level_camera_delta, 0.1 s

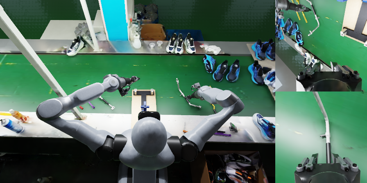R 462 1272 744, -16 92 37, 93 1 37, 37. L -7 934 708, 55 61 58, -73 68 -2, 28. Camera 1330, -1 84 54, 100 1 0

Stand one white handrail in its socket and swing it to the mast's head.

R504503504501500498501 L500500500500500500501
